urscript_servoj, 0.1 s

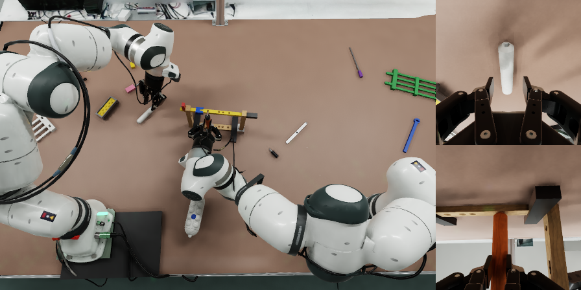R joints 115 62 -48 -98 -41 136 -53, 368 68 85, 92 -13 -38, 14 99 0, 21. L joints -19 37 -10 -102 14 108 5, 470 323 52, -38 32 -87, -65 -76 1, 44. Camera -85 30 1055, 34 0 -94, -1 -100 0
servoj([2.0107, 1.0902, -0.8456, -1.7097, -0.7089, 2.3750, -0.9223]) # right
rq_move(194) # right
servoj([-0.3238, 0.6384, -0.1727, -1.7799, 0.2364, 1.8869, 0.0893]) # left
rq_move(128) # left

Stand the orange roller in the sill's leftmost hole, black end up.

servoj([1.9951, 1.0562, -0.8355, -1.7265, -0.7109, 2.3969, -0.9539]) # right
rq_move(255) # right
